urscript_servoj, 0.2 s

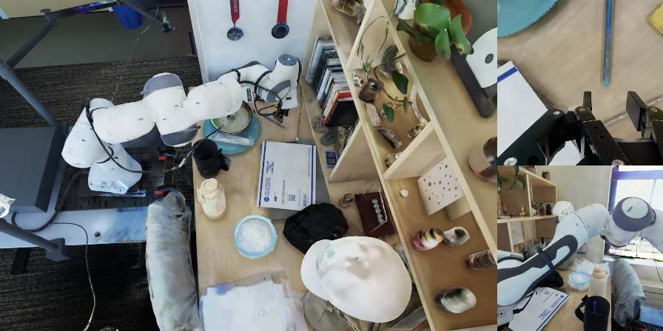R joints -18 55 46 -82 -46 120 79, 704 193 93, 5 -1 -100, 67 74 2, 40. Camera 474 -630 1266, 4 45 -89, 100 -9 0
servoj([-0.3122, 0.9630, 0.8047, -1.4342, -0.8058, 2.1003, 1.3846])
rq_move(141)

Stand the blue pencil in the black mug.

servoj([-0.2664, 1.0374, 0.7867, -1.3230, -0.7860, 2.0459, 1.3448])
